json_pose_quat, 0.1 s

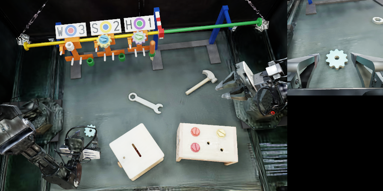R -17 -244 264, -7 79 -61, -42 -58 -69, 37. L -72 257 41, 89 -14 -43, -16 -99 -2, 62. Camera -309 23 1003, 37 -1 -93, -6 -100 -2
{"right": {"position": [-0.017, -0.244, 0.264], "rotation": [0.421, -0.880, 0.181, 0.127], "gripper": 0.037}, "left": {"position": [-0.072, 0.257, 0.041], "rotation": [0.035, 0.843, -0.073, 0.531], "gripper": 0.062}}

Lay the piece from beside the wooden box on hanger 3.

{"right": {"position": [-0.020, -0.241, 0.259], "rotation": [0.410, -0.883, 0.184, 0.134]}, "left": {"position": [-0.071, 0.254, 0.044], "rotation": [0.037, 0.847, -0.069, 0.525], "gripper": 0.063}}
